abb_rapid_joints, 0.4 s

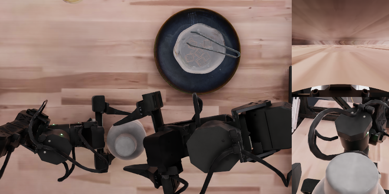R joints 13 93 57 13 0 0, -107 20 220, -21 90 -38, 98 22 -1, 80. L joints -23 130 35 79 -24 -7, -106 20 35, 4 -97 -25, 100 4 0, 80. Camera -3 -6 722, -2 -2 -100, 0 -100 2
T_ROB_R: MoveAbsJ [12.6,92.7,57.2,13.2,-0.1,0.1], vmax, fine, tool0;
T_ROB_R: g_MoveTo 79.8;
T_ROB_L: MoveAbsJ [-22.5,129.9,35.0,78.7,-24.2,-6.7], vmax, fine, tool0;
T_ROB_L: g_MoveTo 79.8;

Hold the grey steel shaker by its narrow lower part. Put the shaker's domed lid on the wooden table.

T_ROB_R: MoveAbsJ [12.6,92.7,56.8,14.1,0.0,-0.1], vmax, fine, tool0;
T_ROB_R: g_MoveTo 38.5;
T_ROB_L: MoveAbsJ [-22.5,130.2,35.0,79.5,-24.2,-6.5], vmax, fine, tool0;
T_ROB_L: g_MoveTo 63.8;
